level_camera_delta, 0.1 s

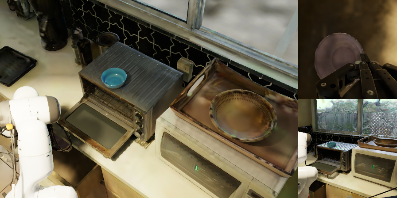R -518 1501 944, 51 85 15, -34 36 -87, 3. Camera 1579, 0 75 66, 100 0 0

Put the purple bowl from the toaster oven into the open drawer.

R502500502500499500497
